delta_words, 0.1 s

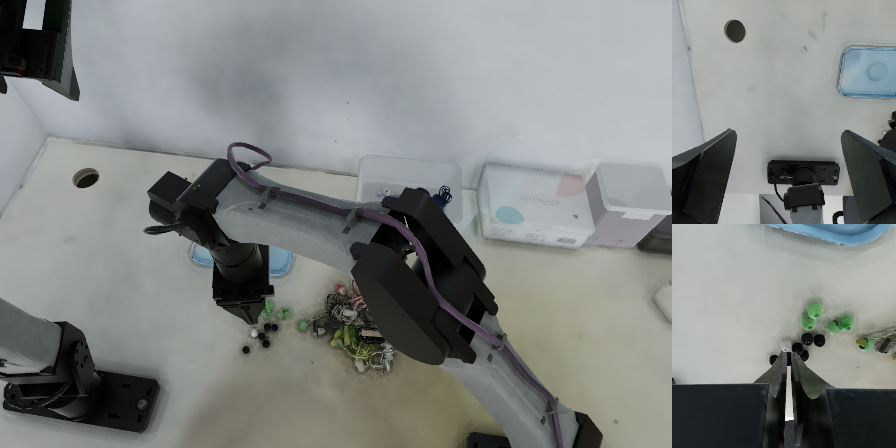R -122 679 274, 3 100 3, 100 -3 7, 4. L -351 402 447, 6 88 48, 99 1 -14, 87. Camera 715, 0 85 53, 100 0 0

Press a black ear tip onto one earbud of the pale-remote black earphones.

R left 1 up 5 away 1 tipaway 1 tipleft 1 close 4 L right 0
